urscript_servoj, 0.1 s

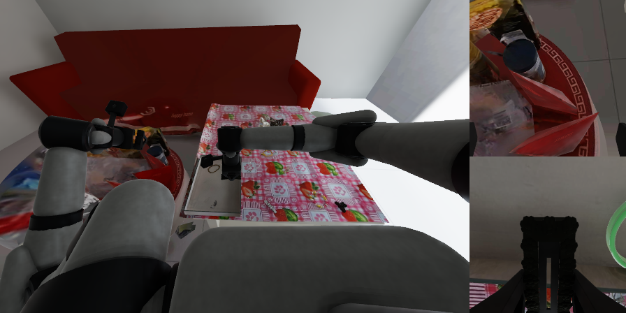R joints -59 10 -76 -104 0 83 -59, 405 71 82, -2 0 -100, 100 3 -2, 29. L joints 13 47 51 -140 35 81 -24, 478 440 221, 75 11 -65, -2 -98 -19, 89. Torso joints 284. Base. Camera 64 58 544, 70 0 -72, -1 -100 0
servoj([-1.0378, 0.1721, -1.3251, -1.8237, -0.0058, 1.4416, -1.0285]) # right
rq_move(173) # right
servoj([0.2210, 0.8249, 0.8897, -2.4363, 0.6108, 1.4135, -0.4243]) # left
rq_move(2) # left
set_torso([0.284])
set_base([0.000, 0.000, 0.0000])

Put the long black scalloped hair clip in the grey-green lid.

servoj([-1.0395, -0.0363, -1.3458, -1.6579, 0.0379, 1.4577, -1.0005]) # right
rq_move(189) # right
set_base([0.000, 0.000, 0.0001])
